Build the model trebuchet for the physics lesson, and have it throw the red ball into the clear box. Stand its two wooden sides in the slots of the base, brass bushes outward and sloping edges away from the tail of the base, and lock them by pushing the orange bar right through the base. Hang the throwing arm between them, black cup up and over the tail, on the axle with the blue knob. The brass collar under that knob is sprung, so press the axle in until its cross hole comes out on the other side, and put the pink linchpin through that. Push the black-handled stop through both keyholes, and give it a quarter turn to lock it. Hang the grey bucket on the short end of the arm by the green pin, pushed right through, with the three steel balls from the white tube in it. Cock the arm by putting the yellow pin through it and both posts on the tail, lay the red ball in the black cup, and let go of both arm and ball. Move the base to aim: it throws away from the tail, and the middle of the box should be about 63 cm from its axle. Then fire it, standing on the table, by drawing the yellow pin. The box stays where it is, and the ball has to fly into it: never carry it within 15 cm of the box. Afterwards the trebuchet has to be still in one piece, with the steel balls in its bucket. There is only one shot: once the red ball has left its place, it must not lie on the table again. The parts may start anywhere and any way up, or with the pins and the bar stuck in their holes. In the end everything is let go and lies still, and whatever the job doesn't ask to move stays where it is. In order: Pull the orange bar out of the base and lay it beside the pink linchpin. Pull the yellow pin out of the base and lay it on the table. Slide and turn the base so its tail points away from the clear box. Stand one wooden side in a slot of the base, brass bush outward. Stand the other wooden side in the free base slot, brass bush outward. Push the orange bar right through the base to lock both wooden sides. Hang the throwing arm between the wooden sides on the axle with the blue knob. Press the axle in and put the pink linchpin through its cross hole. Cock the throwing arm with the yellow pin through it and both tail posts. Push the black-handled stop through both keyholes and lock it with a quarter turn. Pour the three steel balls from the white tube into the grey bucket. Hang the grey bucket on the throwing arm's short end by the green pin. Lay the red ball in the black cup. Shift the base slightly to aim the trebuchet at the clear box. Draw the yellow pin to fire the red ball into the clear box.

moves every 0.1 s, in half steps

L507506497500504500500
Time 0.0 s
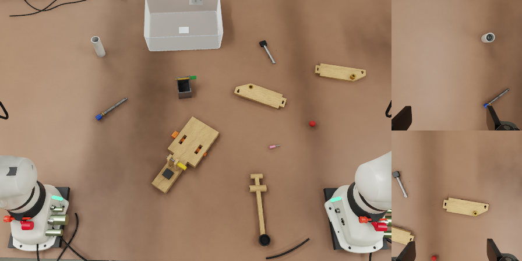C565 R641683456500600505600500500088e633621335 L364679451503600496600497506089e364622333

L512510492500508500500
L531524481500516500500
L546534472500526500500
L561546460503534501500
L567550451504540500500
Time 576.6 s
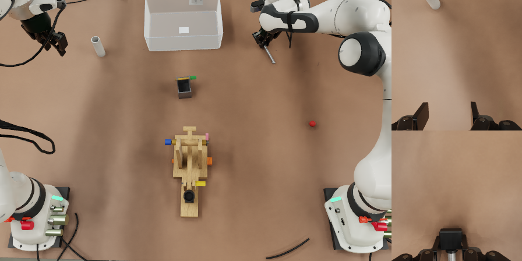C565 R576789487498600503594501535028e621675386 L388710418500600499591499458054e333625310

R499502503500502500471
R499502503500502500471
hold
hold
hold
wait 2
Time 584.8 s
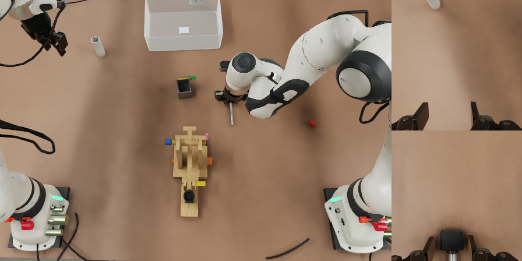C565 R535789416499597522600501501046e599640355 L388710418500600499591499458054e333625310

hold
hold
hold
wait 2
R499494498
R501488497
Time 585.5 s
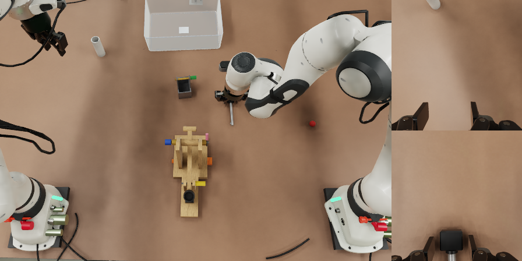C565 R535789416499598522600500502046e599640354 L388710418500600499591499458054e333625310

R499472494
R502454490
R503424488
R505398482500498500500
R509376481500492500500
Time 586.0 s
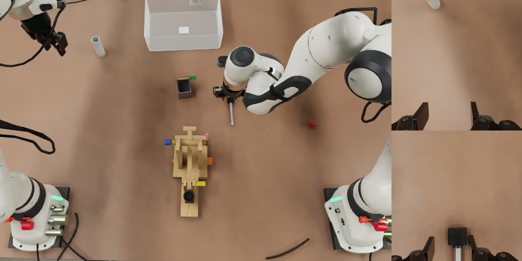C565 R533780416499597522600500503046e602636351 L388710418500600499591499458054e333625310

R514362478500486500500
R518360478502476499500
R522364481502468499500
R523380483502460499500
R521396484502454499500
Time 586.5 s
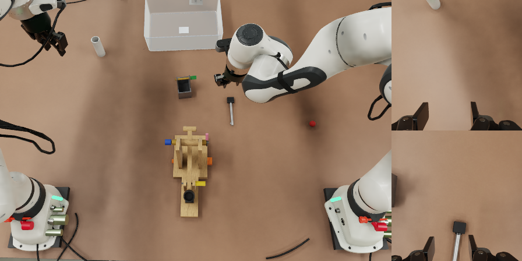C565 R532756416495597523597500522046e611626340 L388710418500600499591499458054e333625310

R518418487503450501500
R516436488503450501500
R515452489503450501500
R513462490501448502500
R512472492502448504500
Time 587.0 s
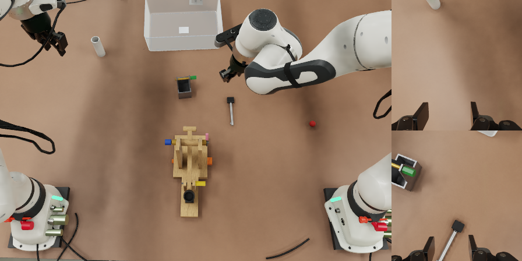C565 R533745416487597520584500554046e615622333 L388710418500600499591499458054e333625310

R511476495502448504500
R509482496504448505500
R507486497504450505500
R505490497505450506500
R506492499505450506500
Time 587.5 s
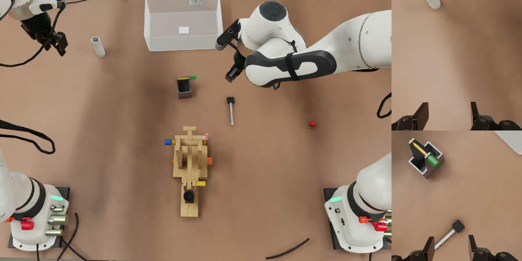C565 R533743416480597514561501579046e616621332 L388710418500600499591500458054e333625310

R505492502505450506500
R506494504505450506500
R504494505505448506500
R503494505503448507500
R502494504503448505500
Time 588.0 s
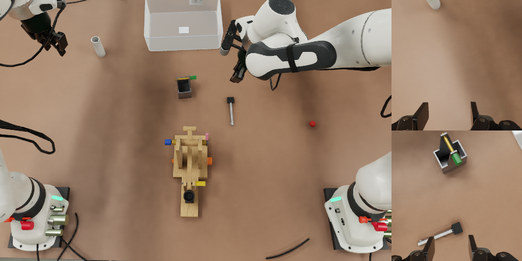C565 R534743416474596509533500594046e617621332 L388710418500600499591500458054e333625310

R499494507501450506500
R495496509501450506500
R494498510499450507500e493508519
R493500512499450507500e491510522
R493500512499450507500
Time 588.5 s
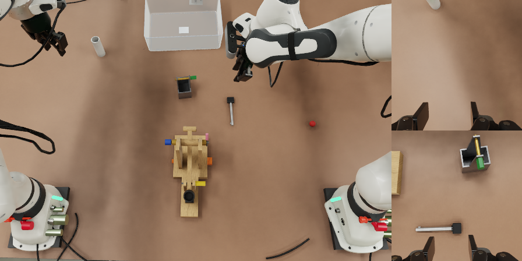C565 R535742416471596499496500600046e617622334 L388710418500600499591500458054e333625310

R490500511499448507500
R490500511499448507500
R489500514497450508500
R492500515497450508500
R492500517496450506500
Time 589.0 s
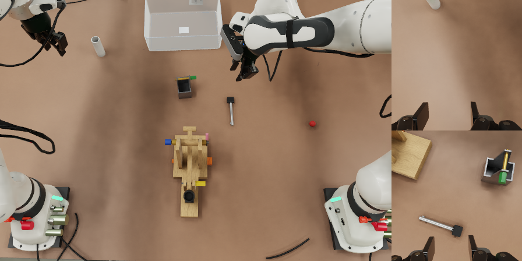C565 R535742416472595487462501592046e616624339 L388710418500600499591500458054e333625310

R493500519496450506500
R494502520496450506500
R497502521498450505500
R498506523500450504500
R497508521499448503500
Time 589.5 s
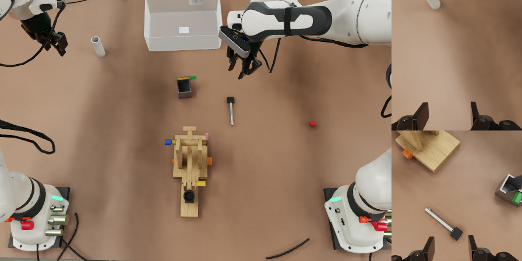C565 R535741416475594476433501574046e616627345 L388710418500600499591500458054e333625310

R497512521499448503500
R497514521499448503500
R497522521497448504500
R497526521497448504500
R497536521497448504500
